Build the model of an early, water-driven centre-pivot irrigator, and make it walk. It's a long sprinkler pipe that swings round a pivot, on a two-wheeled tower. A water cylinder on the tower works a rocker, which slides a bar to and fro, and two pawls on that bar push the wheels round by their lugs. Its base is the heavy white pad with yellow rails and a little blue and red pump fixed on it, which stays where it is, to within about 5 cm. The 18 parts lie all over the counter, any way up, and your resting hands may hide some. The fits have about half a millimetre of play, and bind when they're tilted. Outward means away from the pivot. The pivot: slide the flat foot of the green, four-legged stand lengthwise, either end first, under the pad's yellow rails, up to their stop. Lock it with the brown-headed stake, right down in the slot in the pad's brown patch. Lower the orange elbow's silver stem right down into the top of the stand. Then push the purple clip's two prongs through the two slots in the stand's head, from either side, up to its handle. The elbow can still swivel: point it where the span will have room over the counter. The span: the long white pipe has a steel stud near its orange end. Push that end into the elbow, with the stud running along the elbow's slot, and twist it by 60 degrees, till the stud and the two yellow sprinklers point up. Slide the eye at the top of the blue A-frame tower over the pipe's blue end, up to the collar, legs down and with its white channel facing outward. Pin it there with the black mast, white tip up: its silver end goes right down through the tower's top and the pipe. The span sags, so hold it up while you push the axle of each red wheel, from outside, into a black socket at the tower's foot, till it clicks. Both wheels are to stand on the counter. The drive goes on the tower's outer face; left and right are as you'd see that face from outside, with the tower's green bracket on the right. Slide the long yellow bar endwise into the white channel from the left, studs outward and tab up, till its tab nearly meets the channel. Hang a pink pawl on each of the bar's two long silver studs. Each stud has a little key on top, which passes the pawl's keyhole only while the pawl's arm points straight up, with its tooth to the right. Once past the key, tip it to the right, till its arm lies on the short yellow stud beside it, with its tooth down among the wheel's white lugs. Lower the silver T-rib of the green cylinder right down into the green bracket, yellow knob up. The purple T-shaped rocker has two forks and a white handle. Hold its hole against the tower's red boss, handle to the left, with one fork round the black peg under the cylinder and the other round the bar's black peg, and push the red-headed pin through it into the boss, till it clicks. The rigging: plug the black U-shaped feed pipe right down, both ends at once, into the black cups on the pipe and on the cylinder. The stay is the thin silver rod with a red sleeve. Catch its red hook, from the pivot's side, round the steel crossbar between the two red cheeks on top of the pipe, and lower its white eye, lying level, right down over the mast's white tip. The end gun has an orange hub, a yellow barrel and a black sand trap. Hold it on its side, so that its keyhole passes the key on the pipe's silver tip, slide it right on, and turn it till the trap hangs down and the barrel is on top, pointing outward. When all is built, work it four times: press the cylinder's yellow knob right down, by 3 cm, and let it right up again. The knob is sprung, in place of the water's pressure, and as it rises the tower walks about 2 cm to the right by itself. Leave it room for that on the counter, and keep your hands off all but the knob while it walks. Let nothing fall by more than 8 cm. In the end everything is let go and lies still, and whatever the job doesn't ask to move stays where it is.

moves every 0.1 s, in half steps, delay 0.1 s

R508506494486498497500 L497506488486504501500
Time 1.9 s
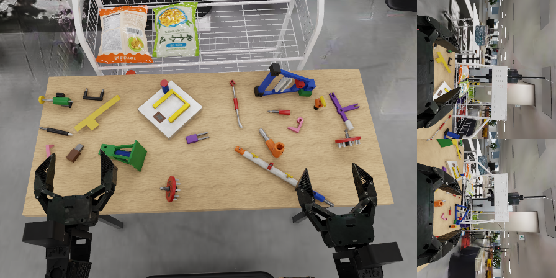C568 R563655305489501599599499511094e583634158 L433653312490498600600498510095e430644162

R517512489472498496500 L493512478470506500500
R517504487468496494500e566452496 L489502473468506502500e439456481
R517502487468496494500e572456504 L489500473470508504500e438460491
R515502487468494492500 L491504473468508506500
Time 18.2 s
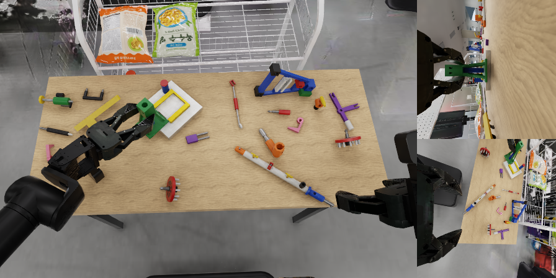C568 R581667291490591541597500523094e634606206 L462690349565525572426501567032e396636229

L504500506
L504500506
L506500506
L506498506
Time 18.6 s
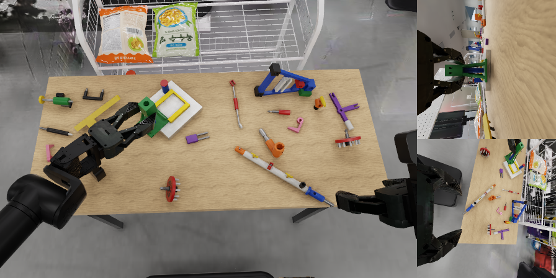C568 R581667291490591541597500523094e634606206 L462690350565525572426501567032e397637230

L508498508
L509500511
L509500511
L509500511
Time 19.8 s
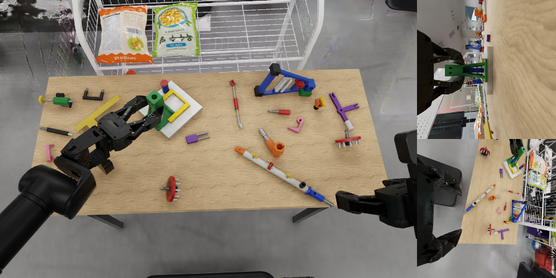C568 R581667291490591541597500523094e634606206 L467690355565525572426501567032e401639234

L509498511
L509498511
L509498511
L509498511
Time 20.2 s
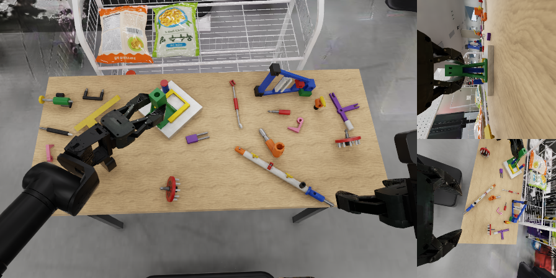C568 R581667291490591541597500523094e634606206 L469690357565526572426500567032e402639236

L500500500
L500500500
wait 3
L502500502
L504500504
L506500506
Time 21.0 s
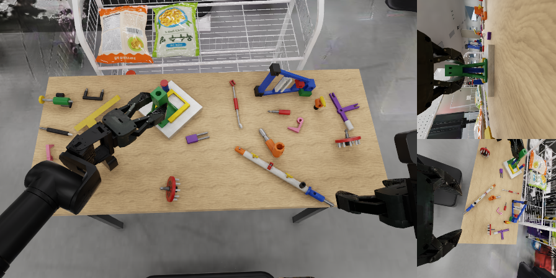C568 R581667291490591541597500523094e634606206 L470690358565525572426500567032e403640236

L500500500
L500500500
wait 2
L502500502
L504500504
L500500500
hold
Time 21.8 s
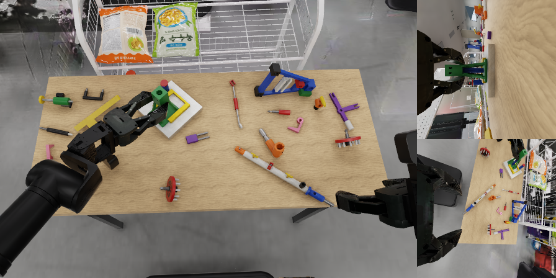C568 R581667291490591541597500523094e634606206 L470690359565525572426500567032e403640237

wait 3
L496500496
L494500494
L494500494
hold
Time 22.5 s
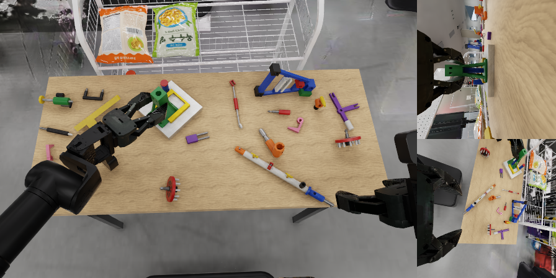C568 R581667291490591541597500523094e634606206 L470690358565525572426501567032e403640236

hold
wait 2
R490482493501504514500
R481462485502508528500
R483454485502512534500
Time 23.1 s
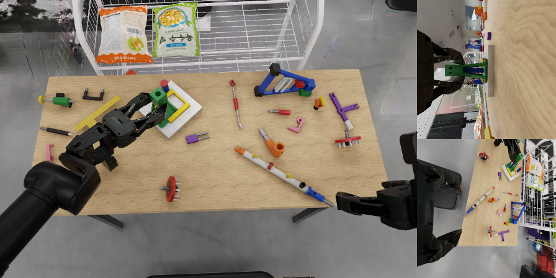C568 R580665290487590541597505522094e634607205 L469690358565525572426501567032e403639236

R483454487502512534500
R483456487502512532500
R483456485502512532500
R483456483502512534500
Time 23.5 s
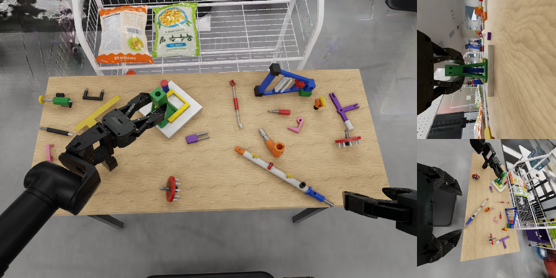C568 R574654286466583544594532514094e629615194 L469690358565525572426501567032e403639236

R483458485502512534500
R483458485502512532500
R481456483502512532500
R481456485502512534500
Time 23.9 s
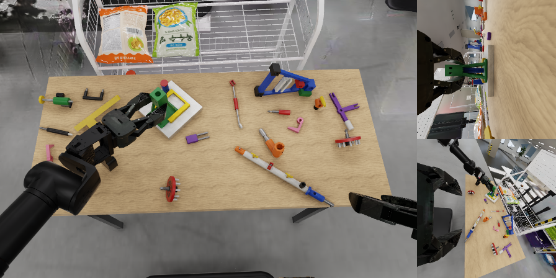C568 R569645282450571549584554507094e623620185 L469690358565525572426501567032e403639236

R479456485502512534500e472508454
R490476491501508518500e486498471
R500496496
hold
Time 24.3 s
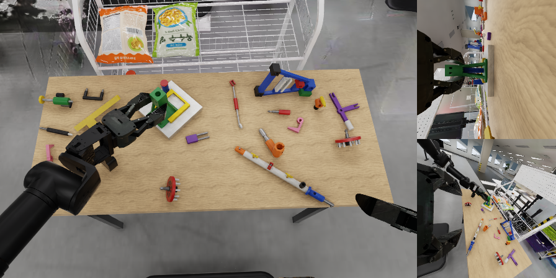C568 R566639280441561553573568502094e619622178 L469690358565525572426501567032e403639236

hold
L502500502
L504500504500496500490
L506500508
L508500508
L500500500
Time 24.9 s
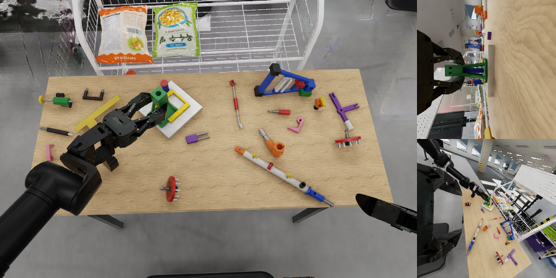C568 R566638280441561553573568502094e618622178 L470690358564525572425500566032e403640236

L500500500
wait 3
L502500502
L504500504
L508500508
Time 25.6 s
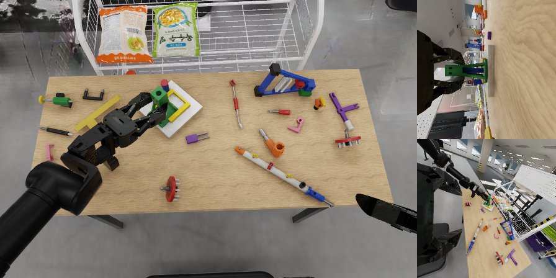C568 R566638280441561553573568502094e618622178 L470690358564525573425500566032e403640236

L500500500
L500500500
hold
hold
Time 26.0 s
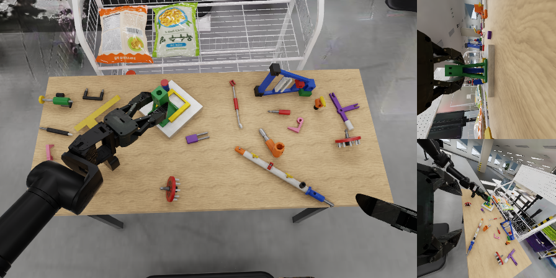C568 R566638280441561553573568502094e618622178 L470690358564525573425501566032e403640236

hold
L498500498
L496500496
L496500496
L496500496
L496500496
hold
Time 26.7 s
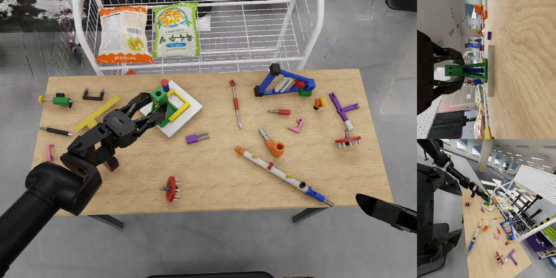C568 R566638280441561553573568502094e618622178 L469690358564525573425501566032e403640236

hold
hold
R500498500
hold
hold
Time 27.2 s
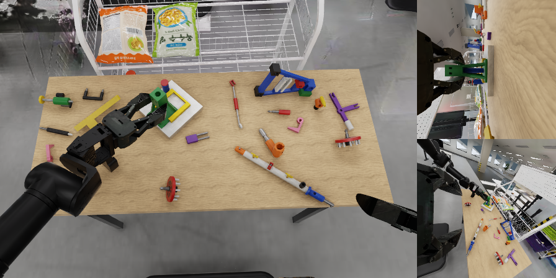C568 R566638280441561553573568502094e618622178 L469690358564525573425501566032e403640236

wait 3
L502500502
L504502506
L506502508
L508502508
L508502508
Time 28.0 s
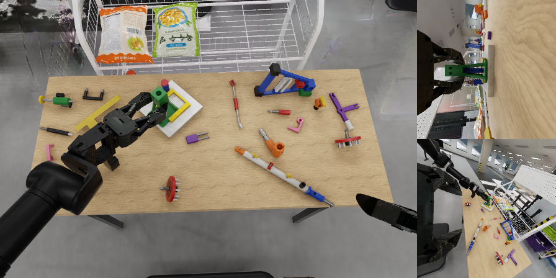C568 R566638280441561553573568502094e619622178 L470690358564525573425501566032e403640236

L507502510
L509502511
L511500513
L508500508
